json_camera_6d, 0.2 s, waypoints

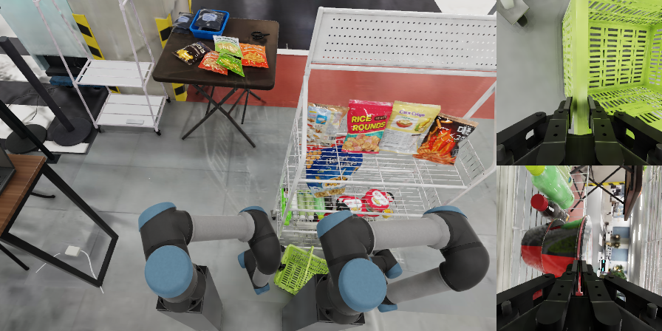R 583 285 1432, -22 -65 73, -3 -74 -67, 3. L 174 597 1607, 32 66 68, 84 14 -53, 17. Camera 1849, 2 -56 -83
{"right": {"position": [0.583, 0.285, 1.432], "rotation": [-0.976, 0.164, -0.142, -0.026, -0.740, -0.672], "gripper": 0.003}, "left": {"position": [0.174, 0.597, 1.607], "rotation": [0.443, -0.736, 0.512, 0.838, 0.138, -0.527], "gripper": 0.017}}

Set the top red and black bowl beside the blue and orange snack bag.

{"right": {"position": [0.586, 0.290, 1.434], "rotation": [-0.976, 0.167, -0.138, -0.032, -0.742, -0.670], "gripper": 0.000}, "left": {"position": [0.174, 0.598, 1.607], "rotation": [0.450, -0.732, 0.511, 0.836, 0.143, -0.530], "gripper": 0.000}}
